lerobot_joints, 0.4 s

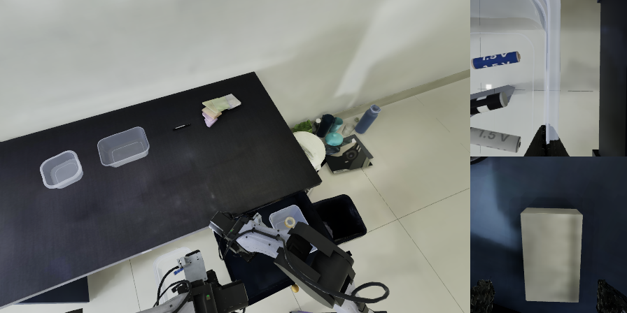R joints 52 130 74 -34 7 98, 245 -26 -94, 9 -8 -99, -72 -69 -1, 67. L joints -73 91 47 -51 -24 -95, 129 112 27, 37 17 -91, 35 -93 -3, 2. Camera 77 14 832, 49 -2 -87, -3 -100 1
{"right_j1.pos": 52.5, "right_j2.pos": 129.8, "right_j3.pos": 73.9, "right_j4.pos": -33.9, "right_j5.pos": 6.6, "right_j6.pos": 98.1, "right_grip.pos": 72, "left_j1.pos": -73.5, "left_j2.pos": 90.6, "left_j3.pos": 47.3, "left_j4.pos": -50.7, "left_j5.pos": -23.7, "left_j6.pos": -95.4, "left_grip.pos": 2}

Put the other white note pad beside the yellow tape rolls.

{"right_j1.pos": 51.9, "right_j2.pos": 132.7, "right_j3.pos": 72.3, "right_j4.pos": -29.5, "right_j5.pos": 6.4, "right_j6.pos": 95.9, "right_grip.pos": 73, "left_j1.pos": -73.5, "left_j2.pos": 90.6, "left_j3.pos": 47.3, "left_j4.pos": -50.7, "left_j5.pos": -23.7, "left_j6.pos": -95.4, "left_grip.pos": 0}
